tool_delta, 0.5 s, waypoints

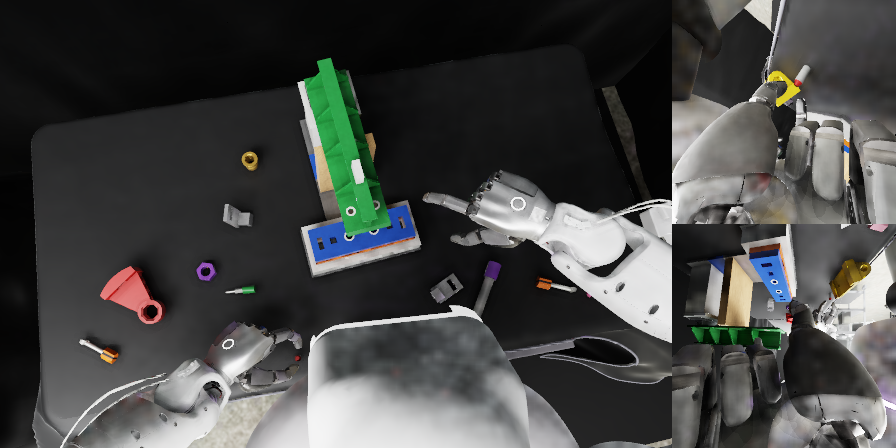R 184 889 228, -55 81 20, 57 55 -61, 75, tips -54 -54 198, -51 -143 199, -22 -78 94, -2 -80 88, 17 -86 79. L -75 1055 1, 64 77 -7, 13 -1 99, 26, tips -51 79 189, -51 115 191, -27 82 91, -7 83 86, 12 89 76. Camera 1101, 0 97 23, 100 0 0

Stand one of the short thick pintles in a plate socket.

R500500500500500500502t500499500i500500500m500500500 L511499522500500500499t500499500i500501500
